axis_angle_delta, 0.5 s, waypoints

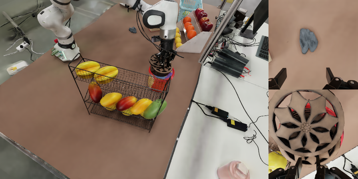R 761 -456 226, 26 -23 -94, 65 76 0, 32. L 216 124 168, 0 -1 -100, -80 -61 0, 86. Camera 855 -1143 871, -23 54 -81, 88 47 6

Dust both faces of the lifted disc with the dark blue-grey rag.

right position: -1.5 1.7 3.5; rotation: 0.42 0.83 0.38 0.5; gripper: 3.3
left position: 0.0 0.0 0.0
